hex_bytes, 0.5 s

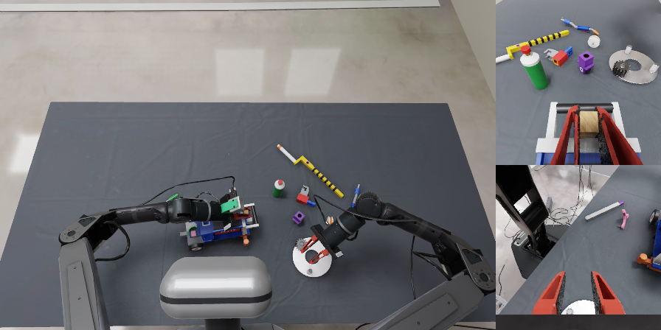R 191 983 199, -60 67 -43, -54 6 84, 32. L 15 1058 352, 85 50 15, 17 0 -99, 14. Camera 1208, 2 89 45, 100 -2 0

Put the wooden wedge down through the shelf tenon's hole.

800800800800800800AB582A8007FF7FF80C8009E4
